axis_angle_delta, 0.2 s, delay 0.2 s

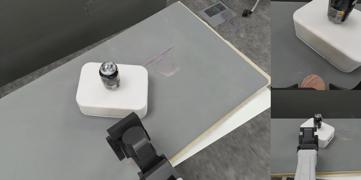R 254 -86 77, 72 -23 -65, -31 -95 -1, 68. Camera 149 -1 759, 25 -34 -91, -81 -58 -1

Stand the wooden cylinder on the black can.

position: 0.2 0.0 -0.4; rotation: 0.00 0.33 0.94 1.1; gripper: 6.9
